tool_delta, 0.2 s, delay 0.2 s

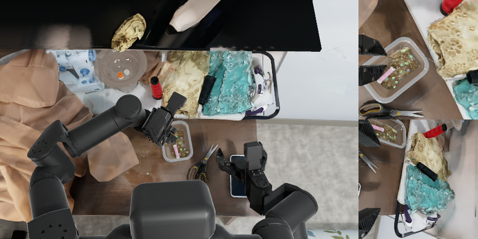R 179 1049 369, -16 59 79, 98 4 18, 108. L -55 1124 421, 8 98 17, 87 2 -50, 19. Camera 1223, -1 91 40, 100 1 0

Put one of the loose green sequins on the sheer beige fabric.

L515505507498488503499
